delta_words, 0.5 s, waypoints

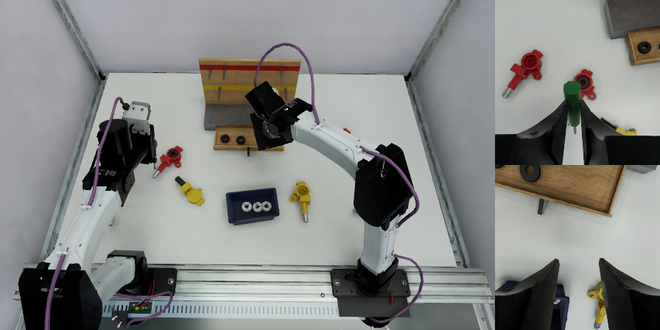R 67 811 538, -8 85 52, 97 -7 25, 44. L -259 763 506, 13 47 87, 99 1 -16, 15. Camera 938, 0 87 50, 100 0 0

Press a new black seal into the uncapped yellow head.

R left 85 down 45 away 73 tipaway 12 cw 14 tipleft 5 open 1 L right 0 close 15
